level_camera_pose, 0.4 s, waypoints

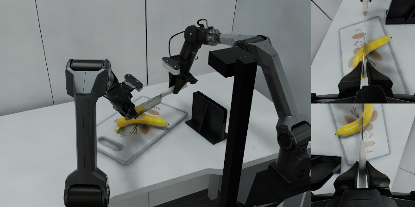R 67 698 1248, -32 94 -8, -63 -15 76, 18. L -88 724 1120, 27 84 46, 65 19 -73, 12. Camera 800, 0 52 85, 100 0 0
R517675562468594492437485576018 L478681530527584546565519427012

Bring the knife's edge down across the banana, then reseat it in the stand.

R519664561463593499439477576000 L478669529525582551564525427050
